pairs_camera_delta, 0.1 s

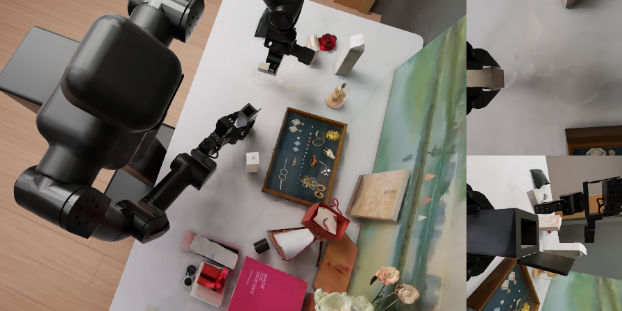R 52 -139 1168, 70 -56 44, 68 72 -15, 45. L 161 -345 1244, -1 32 95, -41 86 -30, 21. Camera 1198, 0 -26 -96

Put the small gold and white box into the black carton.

R: position x=+0 y=+0 z=+0 grip=-45 | L: position x=-20 y=+9 z=-28 rotation rx=-4.5 ry=+6.2 rz=-0.1 grip=-7
